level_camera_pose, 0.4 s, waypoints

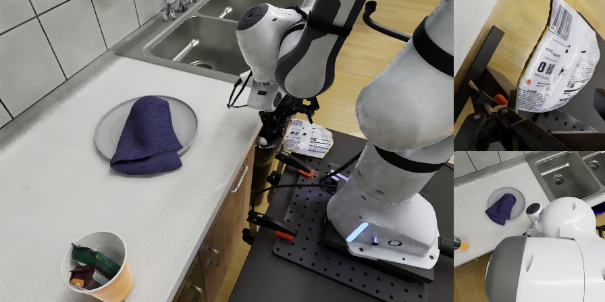R 185 547 584, 40 91 9, 89 -41 18, 81. Camera 625, 0 74 67, 100 0 0
R546637396540591509589459518081

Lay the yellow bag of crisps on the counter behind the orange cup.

R549648396550586511584449517073
